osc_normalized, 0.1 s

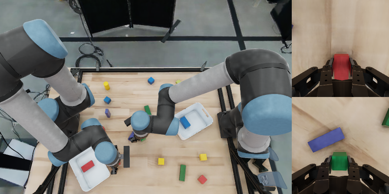R -66 40 33, 0 -1 -100, 56 -83 1, 28. L -188 170 29, 1 0 -100, -100 -4 -1, 28. Camera -309 15 1029, 43 0 -90, -1 -100 -1

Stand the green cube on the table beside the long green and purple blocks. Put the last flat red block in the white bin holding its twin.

[0.000, -0.001, 0.003, 0.000, 0.000, 0.000, 0.99, -0.004, -0.003, 0.000, 0.000, 0.000, 0.000, 0.99]
